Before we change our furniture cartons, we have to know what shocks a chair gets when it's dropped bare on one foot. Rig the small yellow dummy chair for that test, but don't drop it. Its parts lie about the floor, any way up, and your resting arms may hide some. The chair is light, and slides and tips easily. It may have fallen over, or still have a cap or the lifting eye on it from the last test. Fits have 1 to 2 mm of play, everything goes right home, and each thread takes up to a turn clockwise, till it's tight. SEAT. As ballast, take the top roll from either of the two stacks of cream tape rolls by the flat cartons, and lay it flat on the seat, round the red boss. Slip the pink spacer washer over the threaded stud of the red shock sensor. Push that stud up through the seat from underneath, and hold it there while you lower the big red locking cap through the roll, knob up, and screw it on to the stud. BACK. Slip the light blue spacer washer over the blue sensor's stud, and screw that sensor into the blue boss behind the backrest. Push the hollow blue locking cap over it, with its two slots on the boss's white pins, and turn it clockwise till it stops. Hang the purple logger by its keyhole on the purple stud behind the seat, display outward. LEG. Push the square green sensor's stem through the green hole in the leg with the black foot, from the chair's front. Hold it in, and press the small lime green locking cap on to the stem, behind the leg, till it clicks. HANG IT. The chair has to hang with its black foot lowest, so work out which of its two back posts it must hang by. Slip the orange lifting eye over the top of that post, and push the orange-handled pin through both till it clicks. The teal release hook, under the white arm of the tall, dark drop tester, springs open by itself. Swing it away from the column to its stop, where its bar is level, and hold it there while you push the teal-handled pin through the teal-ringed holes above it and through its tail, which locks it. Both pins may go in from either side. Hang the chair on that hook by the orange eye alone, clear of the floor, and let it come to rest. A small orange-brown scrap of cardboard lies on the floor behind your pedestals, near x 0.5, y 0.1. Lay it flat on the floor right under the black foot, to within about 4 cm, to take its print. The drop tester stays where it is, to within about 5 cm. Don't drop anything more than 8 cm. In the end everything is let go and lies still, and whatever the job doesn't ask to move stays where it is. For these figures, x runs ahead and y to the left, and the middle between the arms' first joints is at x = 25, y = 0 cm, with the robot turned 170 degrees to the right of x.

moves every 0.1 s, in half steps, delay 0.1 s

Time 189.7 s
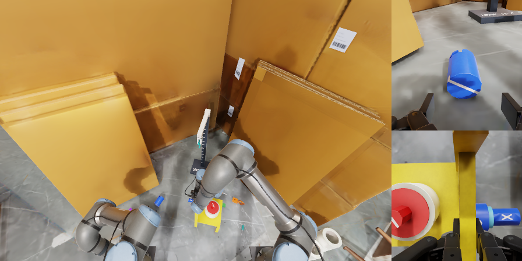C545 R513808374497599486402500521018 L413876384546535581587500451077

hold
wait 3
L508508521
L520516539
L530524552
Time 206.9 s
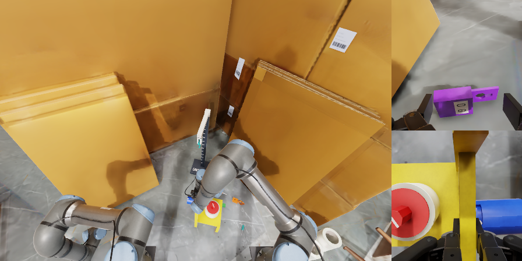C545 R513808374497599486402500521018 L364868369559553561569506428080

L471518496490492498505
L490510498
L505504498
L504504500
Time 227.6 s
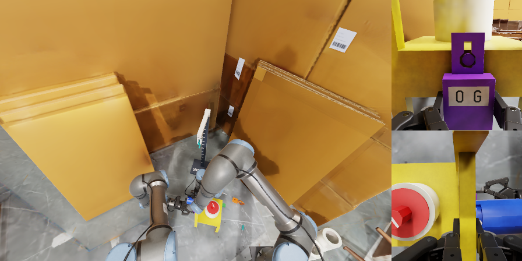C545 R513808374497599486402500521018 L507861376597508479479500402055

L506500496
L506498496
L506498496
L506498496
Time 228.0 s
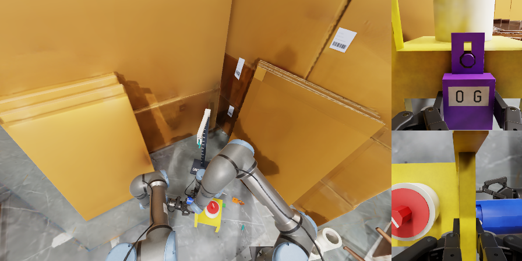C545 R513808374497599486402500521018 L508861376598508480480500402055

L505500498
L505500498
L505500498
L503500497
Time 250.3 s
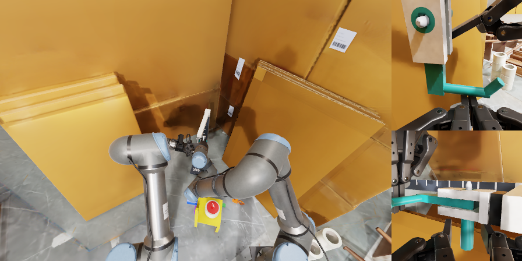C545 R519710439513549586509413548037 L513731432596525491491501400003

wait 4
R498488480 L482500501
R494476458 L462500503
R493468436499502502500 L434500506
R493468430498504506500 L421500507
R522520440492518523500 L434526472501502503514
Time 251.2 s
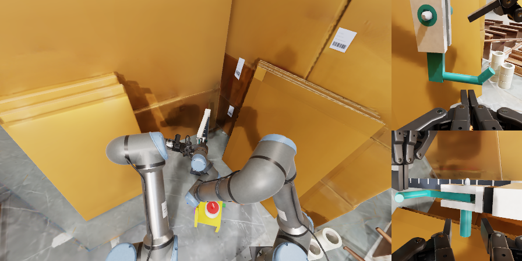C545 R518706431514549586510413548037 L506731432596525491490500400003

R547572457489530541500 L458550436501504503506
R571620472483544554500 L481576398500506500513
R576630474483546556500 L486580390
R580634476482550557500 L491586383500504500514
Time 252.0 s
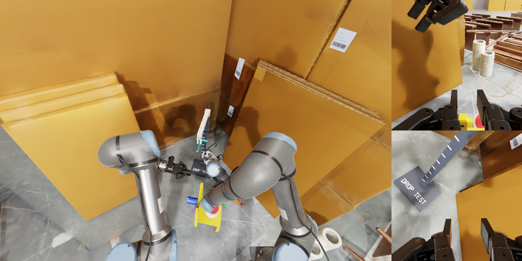C545 R541743419515573566579451536037 L497756398595526485485501401028

R578634475483560554500 L493586379500504500508
R578634475483562554500 L492586381500506500514
R578634475482564553500 L494586382498506499508
R578634475482566553500 L494586382498504499514
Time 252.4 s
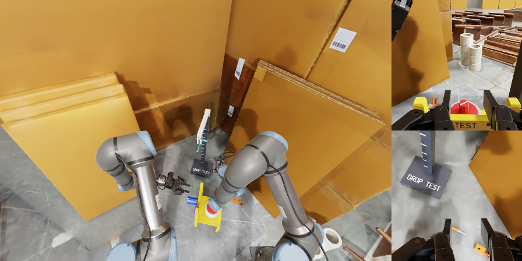C545 R555767414510584553599486504037 L496772376595526482481501402043

R578632475482568551500 L494586382498504499508
R578632475481570550500 L495566406498504499511
R578632475479570550500 L496548433
R576632476479572550500 L498522469
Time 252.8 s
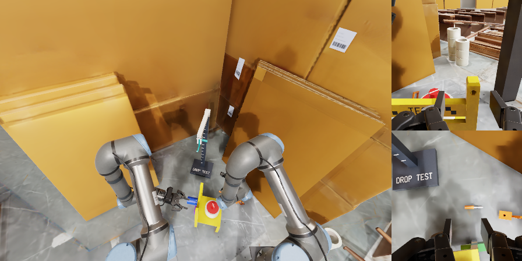C545 R569792410501592540591516461037 L495786357594526479479500402056

R576632474479572548500 L500510485
R576632474478574547500
R576632474475574548500
R576630476473576547507
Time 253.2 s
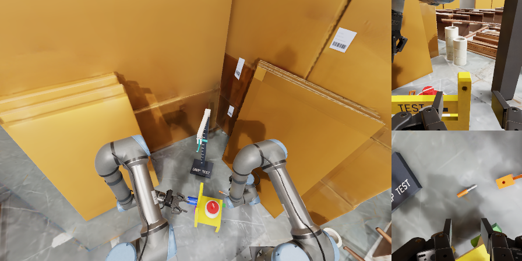C545 R583816406487595529555531423037 L495787355594526479478500402058

R576630474473576547507
R576632474471576546512
R576632474471576546506
R576630474469576546512
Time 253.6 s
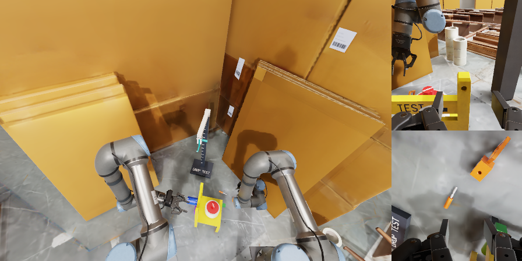C545 R597839402471593523502525403046 L495788354594526479478500402058

R575630473469576546507
R558602477476558535509
R542576483484544528500
R519534491493520512500
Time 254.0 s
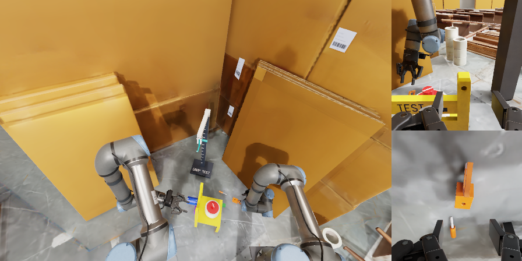C545 R609861398458587524457504410057 L495788354594526479478500402058

R509516495496510505500
R500500496
R498500499
hold
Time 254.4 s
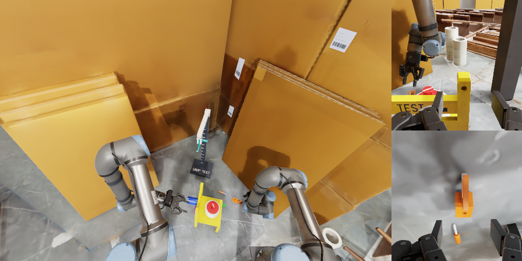C545 R611864397456587524451500413058 L495788354594526479478500402058

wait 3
R491514505
R483530510
R474548510501500503500
R472554510
R473550508
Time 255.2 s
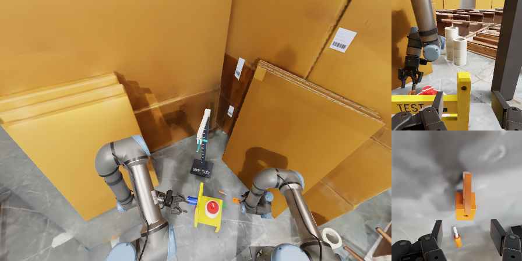C545 R608869399456586525451500413058 L495788354594526479478500402058

R477544508
R481540505
R482540505
R481540505
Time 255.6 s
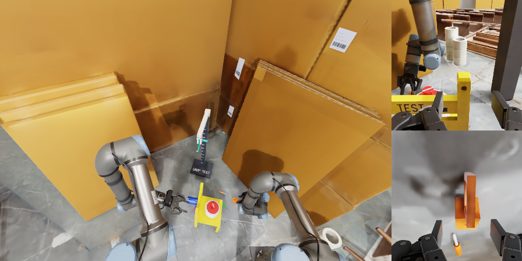C545 R604877402455586525451500413058 L495788354594526479478500402058

R481540505
R483538504
R485534504
R491522501
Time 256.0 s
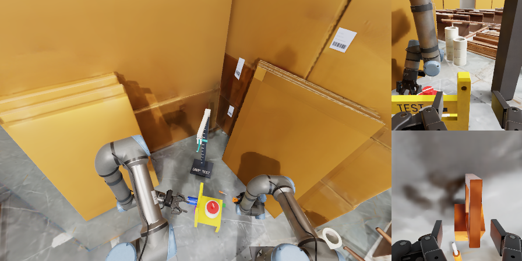C545 R601883403455586525451500413058 L495788354594526479478500402058

R494510498
R501504494
R501504494
R500504496
R500504496
hold
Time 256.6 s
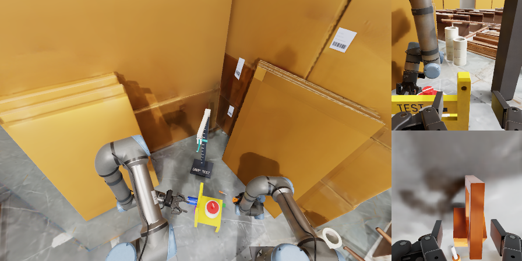C545 R600885404455586525451500413058 L495788354594526479478500402058

hold
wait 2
R500500500500502500460
R500500500500502500460
R500500500500500500460
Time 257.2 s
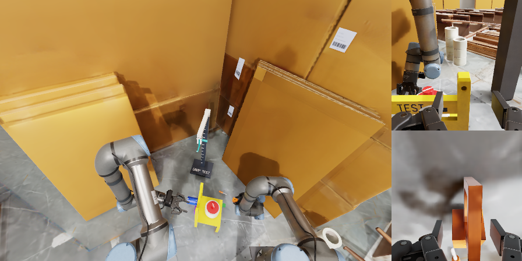C545 R600885403455586525451500413050 L495788354594526479478500402058

R501500498500500500460
R501500498500500500467
R501500498500500500468
R500500500500500500468
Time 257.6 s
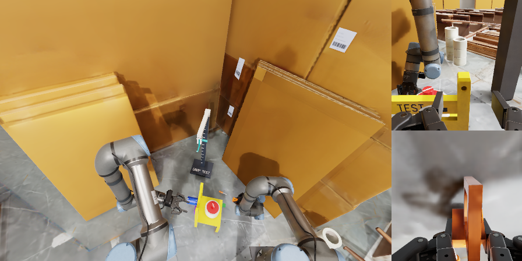C545 R600885403455586525451500413033 L495788354594526479478500402058

hold
hold
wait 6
R500476500
R500452500
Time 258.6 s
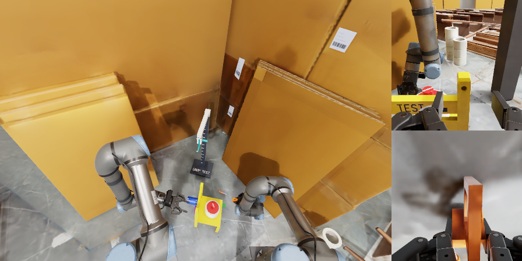C545 R599885403455586525451500413033 L495788354594526479478500402058

R492412499505492498490
R483392499511484496490
R459374484522462490490
R440368477530446487490
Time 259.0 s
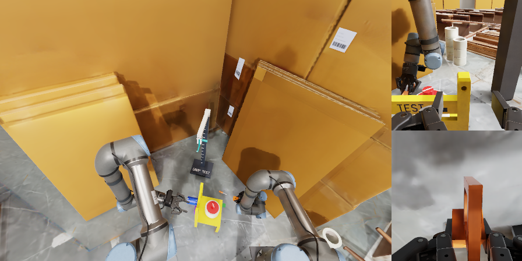C545 R597867401455586525460505409033 L495788354594526479478500402058

R427364467536434483490
R428362469538434484490
R425366466539432484490
R423368467539430484490
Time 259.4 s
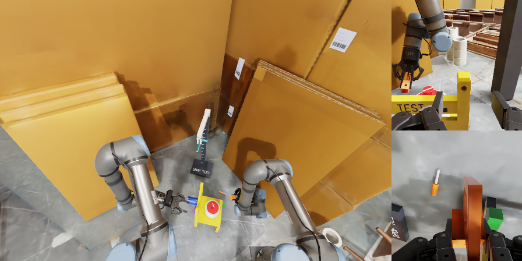C545 R585846395454585525497526404033 L495788354594526479478500402058

R416374462542426483490
R411378459547422483490
R405386453551416483490
R399390450554412482490
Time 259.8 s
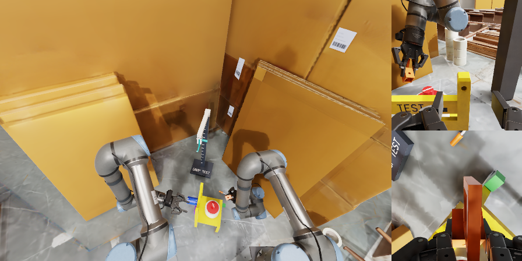C545 R569823386451583525544548424033 L495788354594526479478500402058

R398392449556410481490
R396394449557410483490
R396394449559410484490
R394394448558410486490
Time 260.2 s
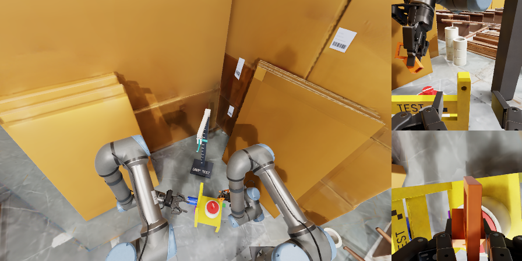C545 R548802375445580524581558489033 L495788354594526479478500402058

R394400448560412487490
R395408446560412487490
R394426443564412488490
R391440444565412491490
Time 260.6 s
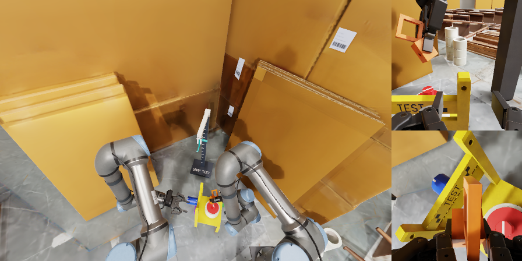C545 R529785364440577521572542555033 L495788354594526479478500402058

R389462444566412494490
R390472442566412494490
R411482453554428495490
R434488465541448496490
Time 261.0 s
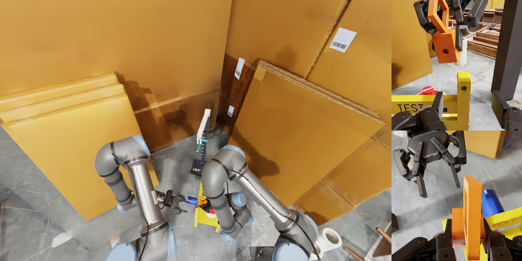C545 R512780355433573517536512593033 L495788354594526479478500402058

R468494484520474498490
R485494494509490499490
R499496502
R499496502
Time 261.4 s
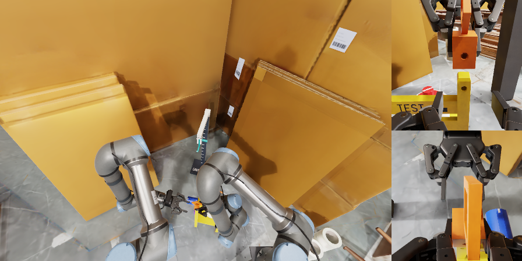C545 R506779352432572514520499598033 L495788354594526479478500402058

R497496501
R499496502
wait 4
R500508500
R498518499499498502490
R499526497
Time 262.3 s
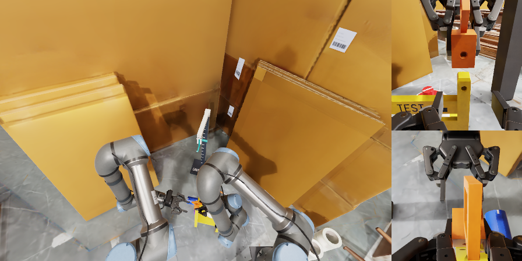C545 R506780352431571515520499598033 L495788354594526479478500402058

R501528498
R501518498
R501510498
hold
